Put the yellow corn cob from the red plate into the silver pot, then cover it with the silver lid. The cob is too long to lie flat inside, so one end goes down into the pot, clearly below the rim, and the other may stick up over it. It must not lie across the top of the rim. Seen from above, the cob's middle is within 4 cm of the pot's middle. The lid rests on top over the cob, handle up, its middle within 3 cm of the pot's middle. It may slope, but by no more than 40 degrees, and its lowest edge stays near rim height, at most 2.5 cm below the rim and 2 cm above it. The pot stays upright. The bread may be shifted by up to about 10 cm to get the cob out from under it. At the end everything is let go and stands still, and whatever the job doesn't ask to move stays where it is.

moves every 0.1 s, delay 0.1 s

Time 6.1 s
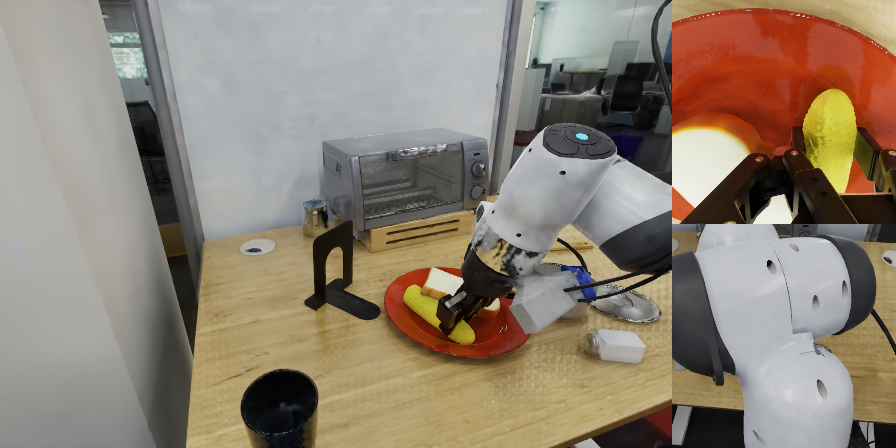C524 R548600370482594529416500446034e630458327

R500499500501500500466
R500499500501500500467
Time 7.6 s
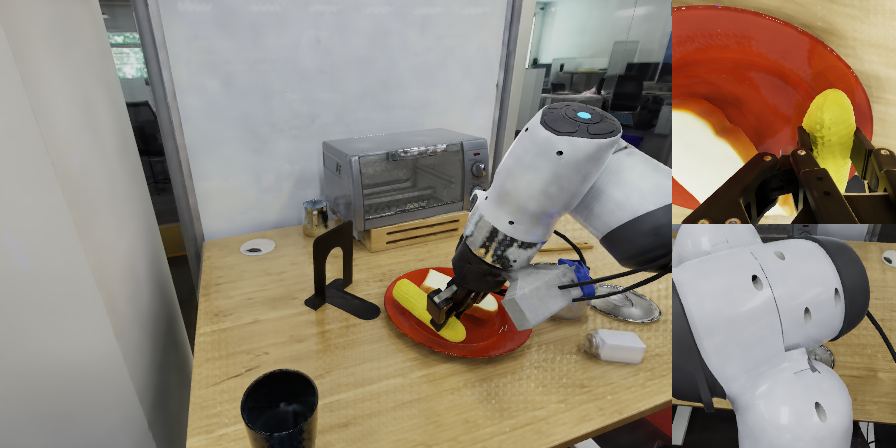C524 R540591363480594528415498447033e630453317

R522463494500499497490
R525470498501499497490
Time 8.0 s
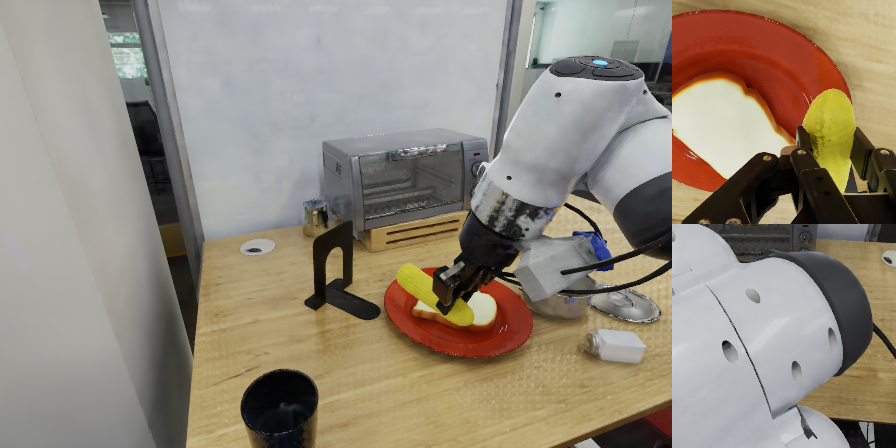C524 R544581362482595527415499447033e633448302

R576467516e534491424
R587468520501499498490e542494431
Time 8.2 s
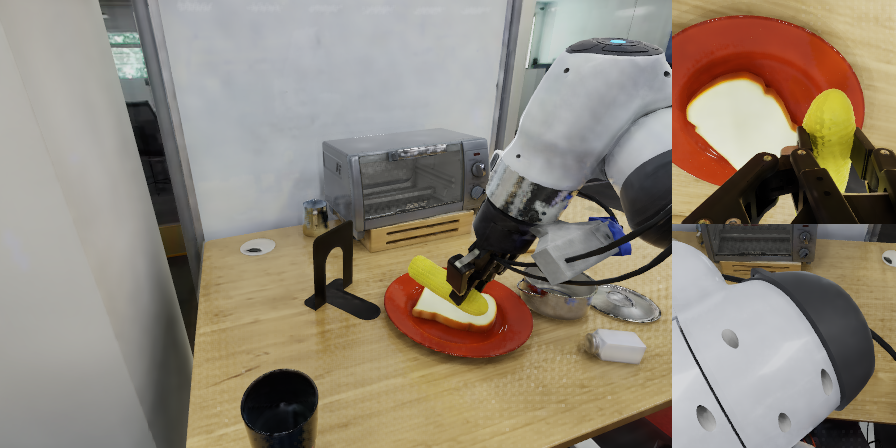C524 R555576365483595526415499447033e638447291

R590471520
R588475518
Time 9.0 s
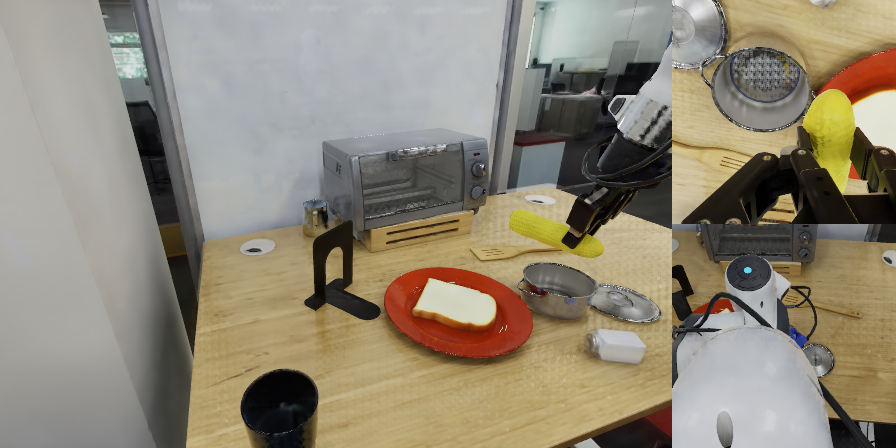C524 R598563378485595526414500448033e658448271

R536494505
R528497504499498499490
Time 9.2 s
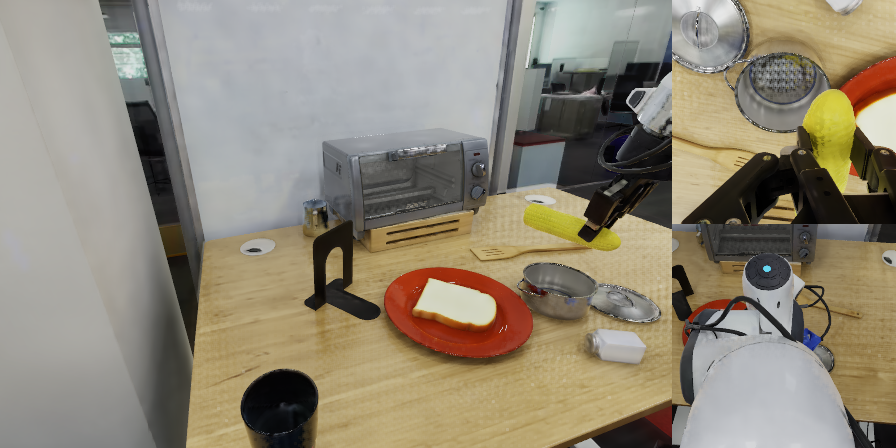C524 R603562379484595526414500448033e660449268

R519499502
R513501501
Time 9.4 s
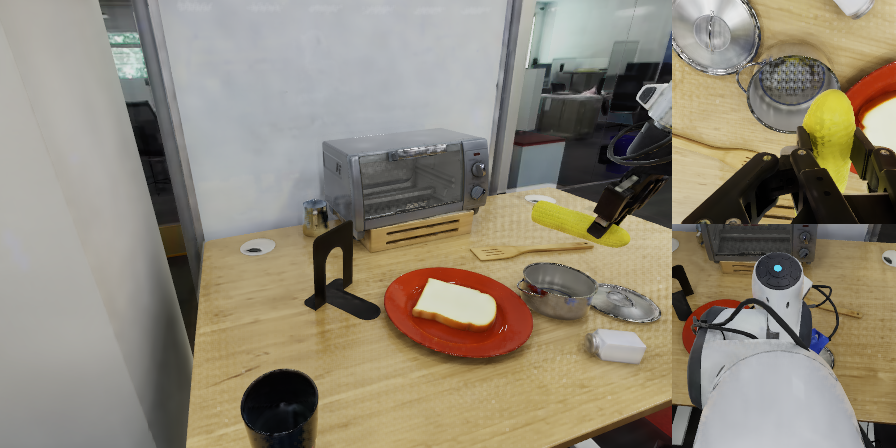C524 R605561379484595526414500448033e661449267

R510502500
R509502501
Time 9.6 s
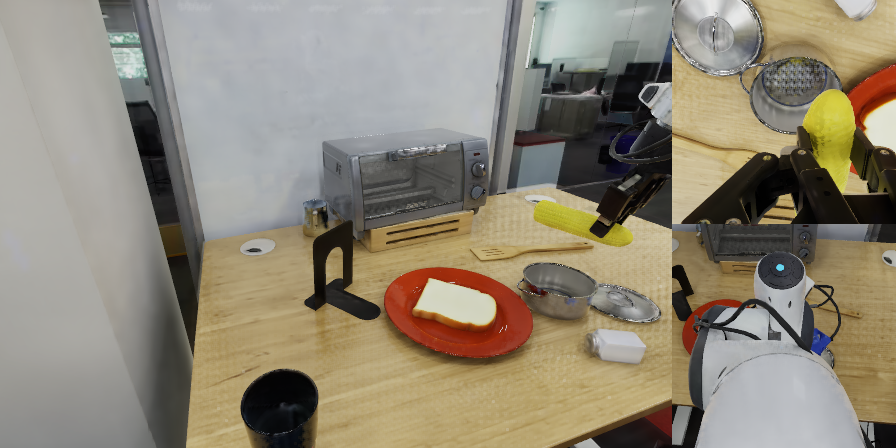C524 R606561379484595526415500448033e661449267

R509502501
R509502501
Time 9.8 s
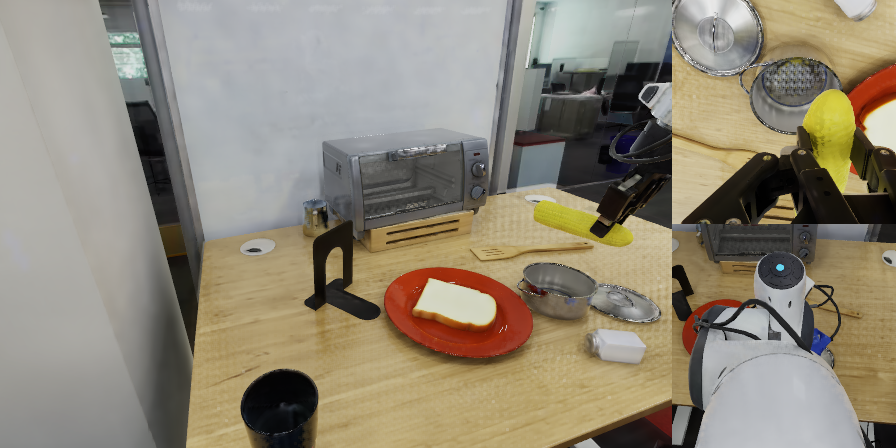C524 R606561379484595526415500448033e661449267

R508502501
R504501500
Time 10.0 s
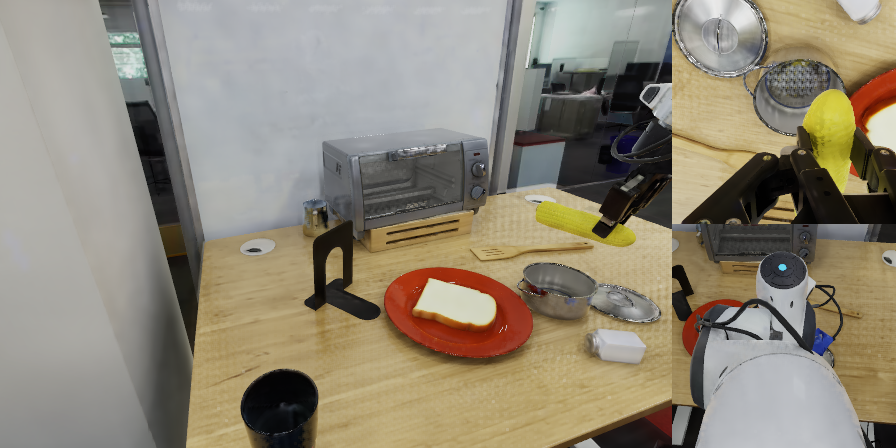C524 R608562380485596525415501447033e660449267

hold
hold
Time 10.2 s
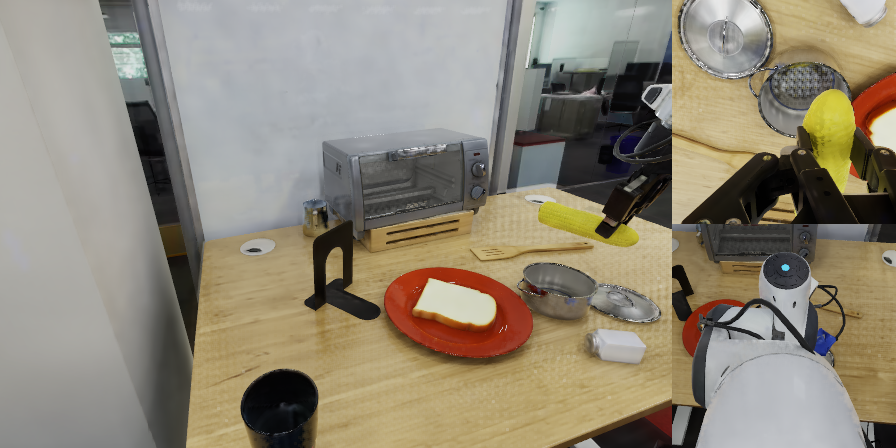C524 R608562380485596525415501447033e660449266

R498500499
R498500499
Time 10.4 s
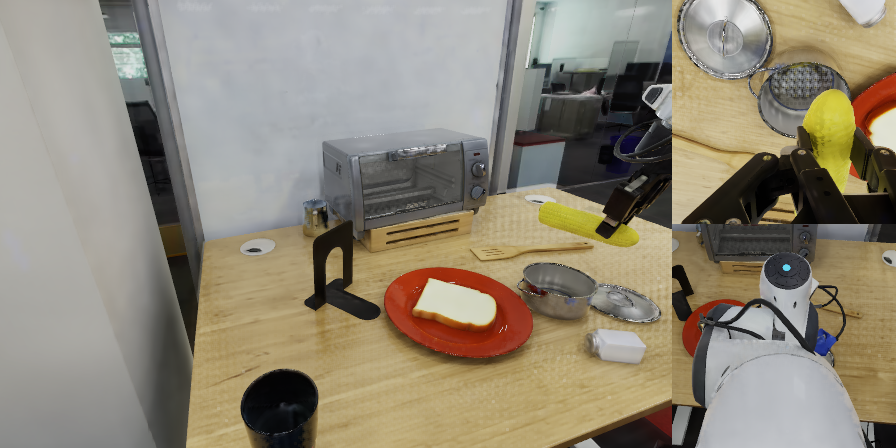C524 R608562379485596525415500447033e660449266

hold
hold
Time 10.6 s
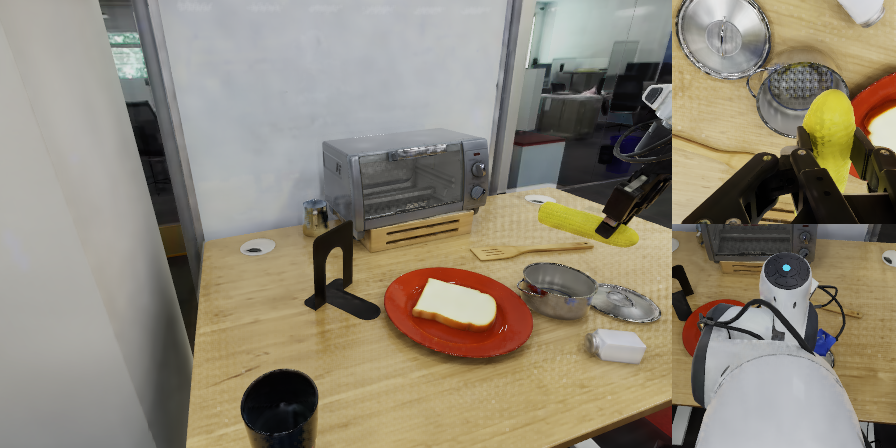C524 R608562379485596525415500447033e660449266

hold
hold
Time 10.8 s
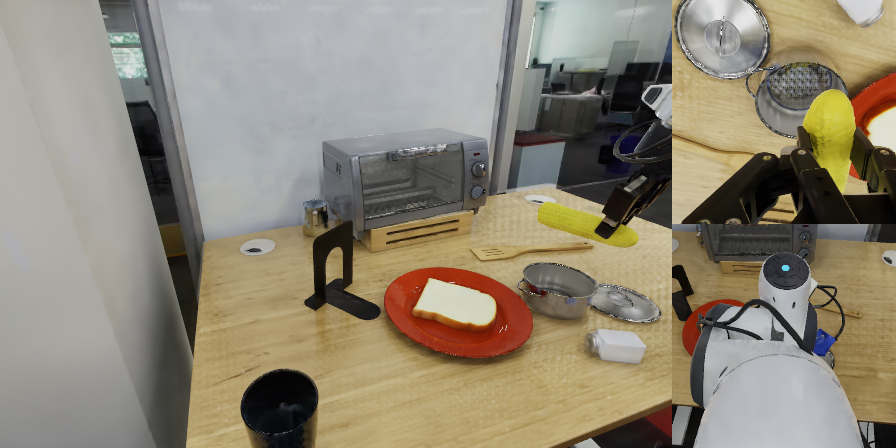C524 R608562379485596525415500447033e660449266

hold
R501505500495501497490
R502511500489501494490
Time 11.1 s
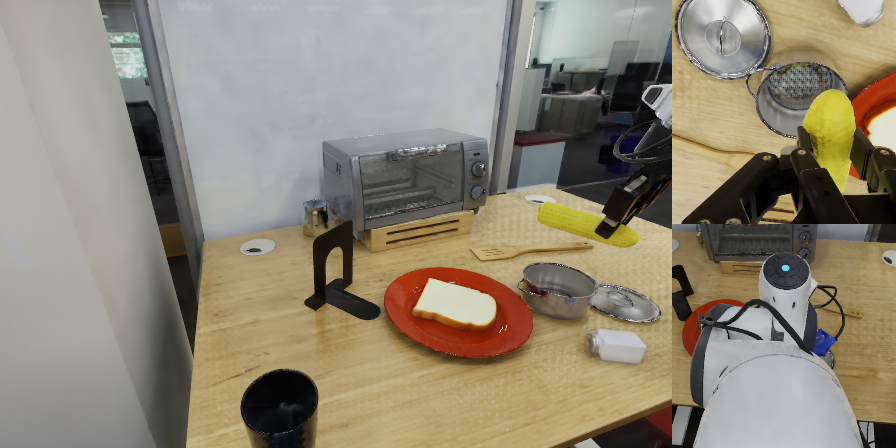C524 R608562379485596524415500447033e660449266

R502516502483501490490
R501521507479501487490
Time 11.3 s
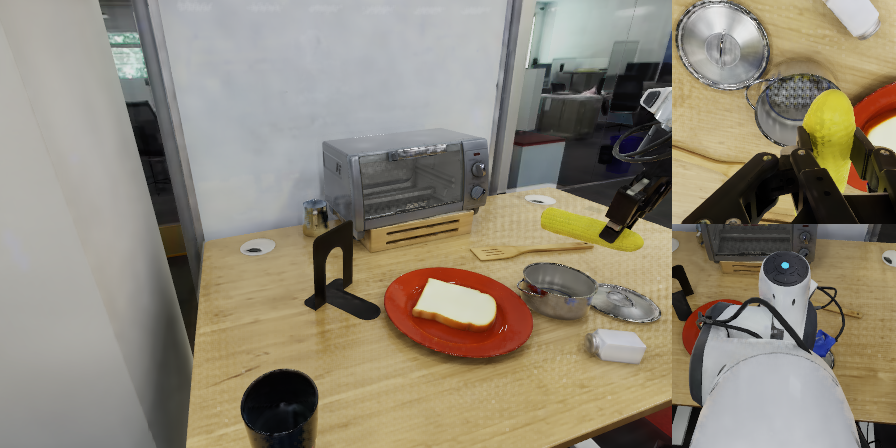C524 R609564377488598518415499447033e658449268

R500525512476501484490
R501529515474501482490
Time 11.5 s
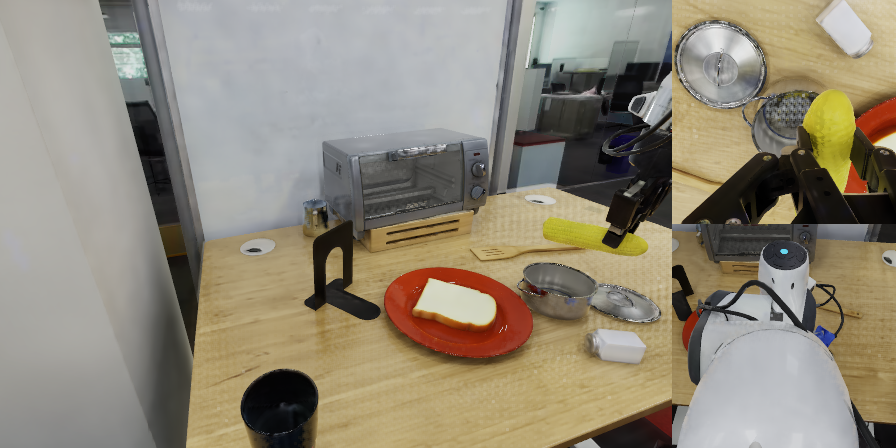C524 R609566375494600507416498446033e655447274

R500532517475501482490
R500533518476501482490
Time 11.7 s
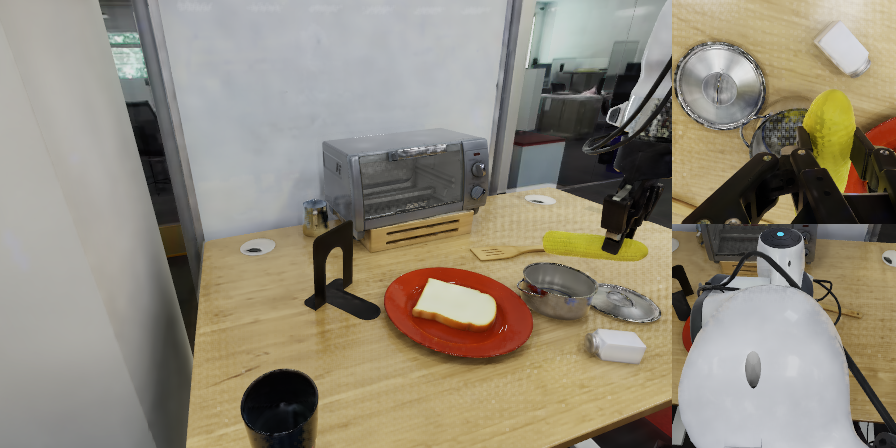C524 R609569375501600494416498446033e651446283

R500533519483501487490
R500533520490501490490
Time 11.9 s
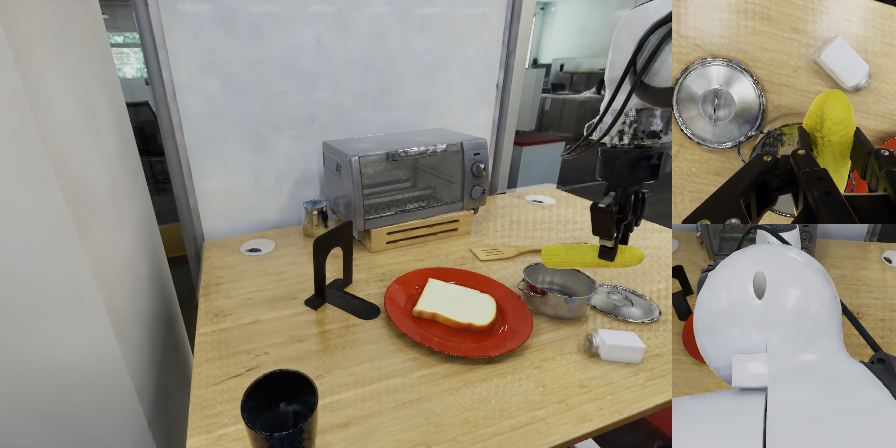C524 R609573376507598483416497446033e647446293

R501532519495501493490
R501530516498501494490
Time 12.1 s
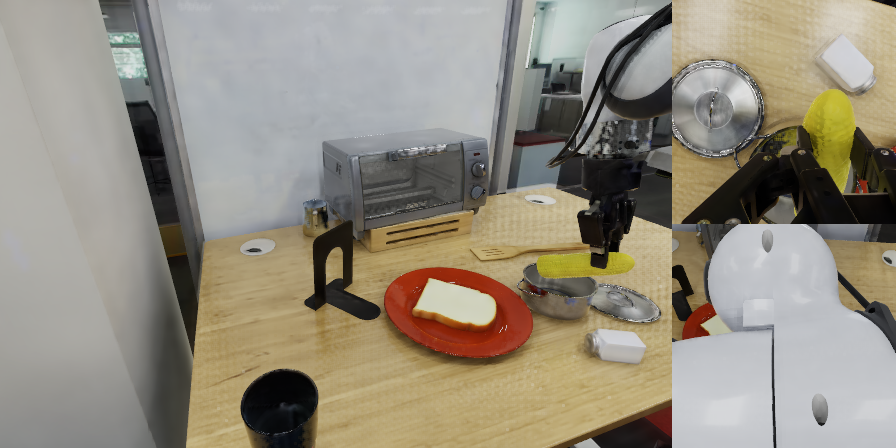C524 R609577378509597479415496447033e644446300

R500526515500500495490
R500524516502500496490
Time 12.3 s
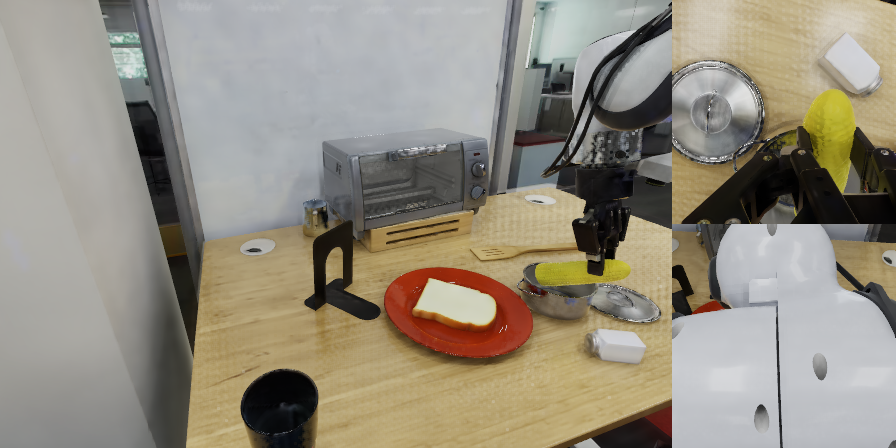C524 R608581378510597477415496447033e643447303

R500520515502500496490
R501516514502501496490
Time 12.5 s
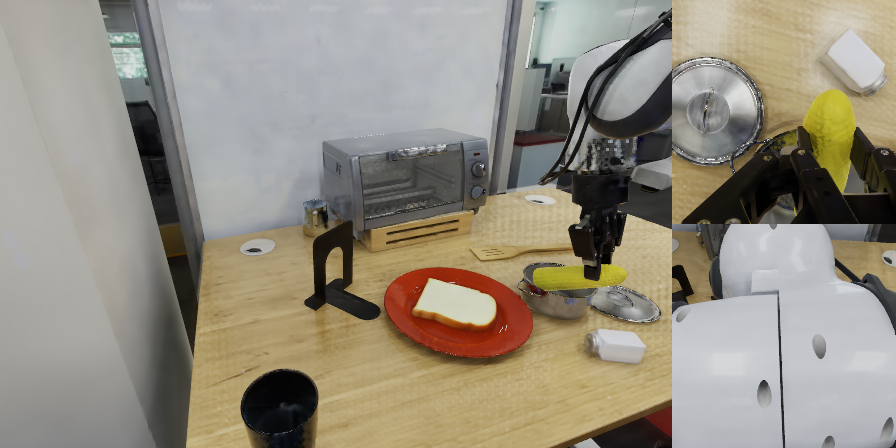C524 R608583378510597477416496447033e642448306

R501512514502501496490
R502510513503501497490
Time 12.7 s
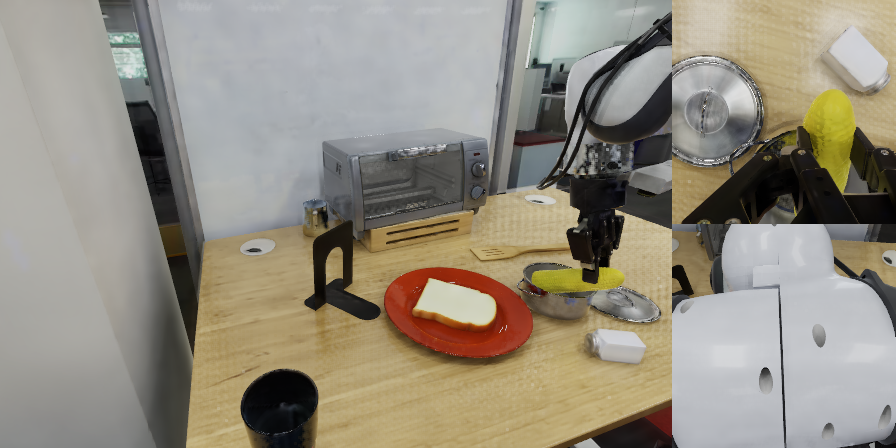C524 R608584379510597477415496447033e642448307

R502509513503500497490
R502508512503500497490
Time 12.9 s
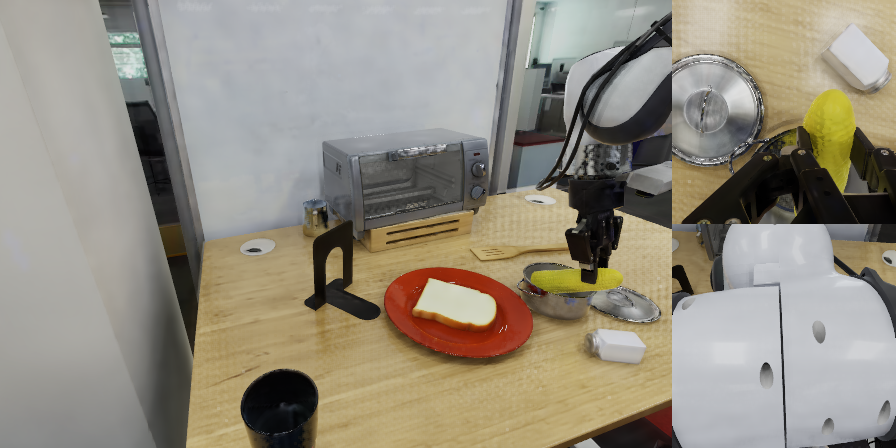C524 R608584379510597477415496447033e642448307

R502508511502500496490
R502508509501501497490
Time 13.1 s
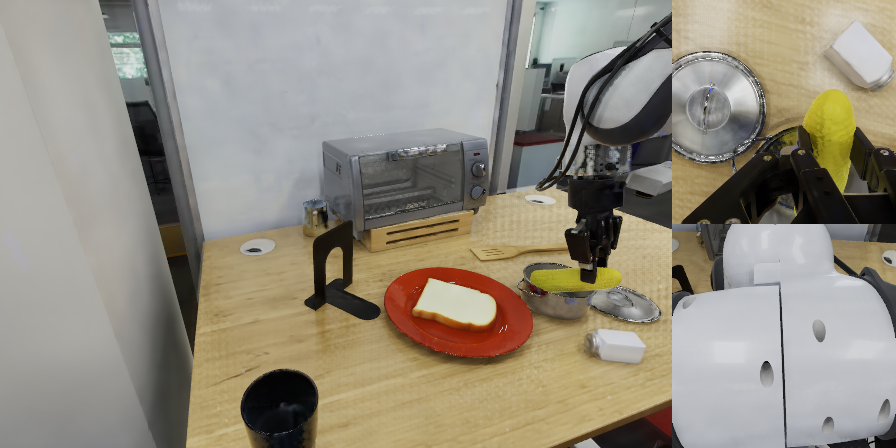C524 R608584380511597479415498447033e642448308

R500506507
R500504504
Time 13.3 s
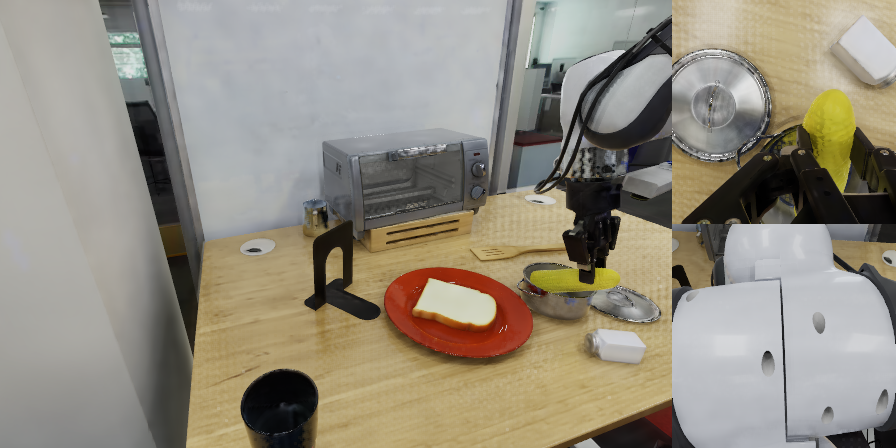C524 R608586381513597479415499447033e641449310

R500501502
hold
